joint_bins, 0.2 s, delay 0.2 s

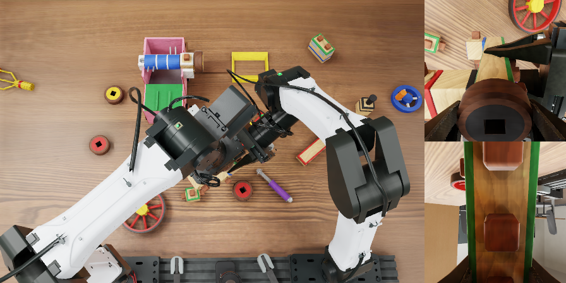R joints 22 114 78 -76 -58 62, 228 -10 136, -49 72 -49, -82 -57 -2, 31. L joints -48 89 87 -73 1 -83, 214 9 226, 16 -21 -96, 56 -79 27, 51. Camera 20 23 905, 32 0 -95, -2 -100 -1

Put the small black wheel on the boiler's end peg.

128 128 128 127 128 128 0 128 128 128 128 128 128 27
